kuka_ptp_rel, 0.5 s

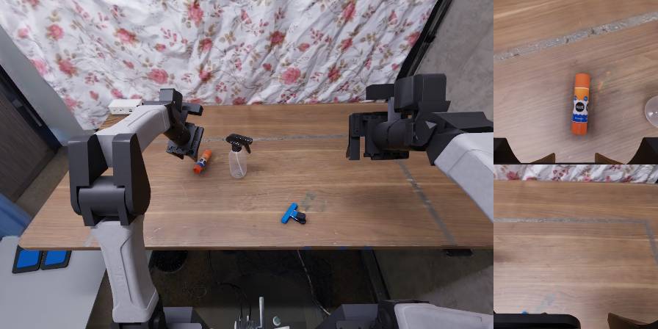R joints 1 73 72 -41 1 0, 341 -247 234, 75 0 -66, 0 -100 1, 72. L joints 0 119 101 -43 6 14, 484 238 94, 49 -11 -87, -26 -96 -2, 47. Camera -66 37 637, 69 1 -73, -1 -100 -2

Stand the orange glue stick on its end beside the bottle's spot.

L: PTP_REL {A1 -0.17, A2 5.10, A3 5.44, A4 -2.29, A5 0.26, A6 1.48}
L: GRIP(47.4)
